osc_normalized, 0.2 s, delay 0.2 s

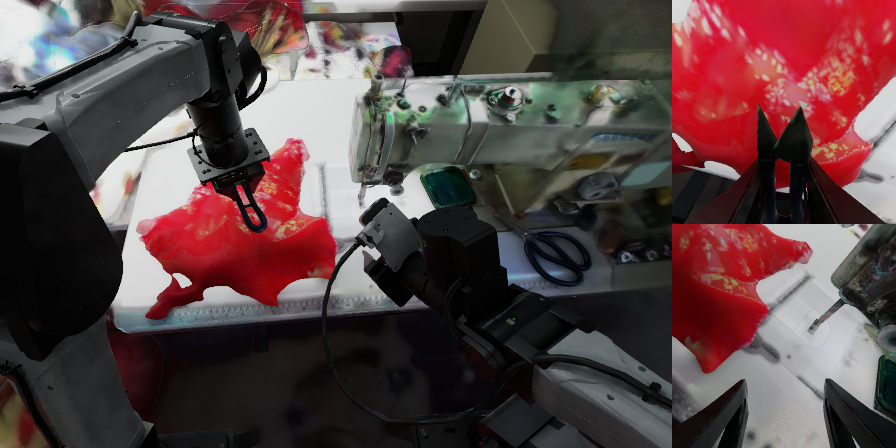R 271 -98 104, 71 33 -62, 61 -73 31, 53. L 380 121 103, -2 1 -100, 43 -90 -2, 29. Camera 52 1 564, 48 -6 -87, -6 -100 3

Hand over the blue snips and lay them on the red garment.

[0.056, -0.177, -0.003, -0.120, -0.065, 0.010, -0.06, 0.033, 0.033, -0.099, 0.002, 0.006, 0.027, 0.76]
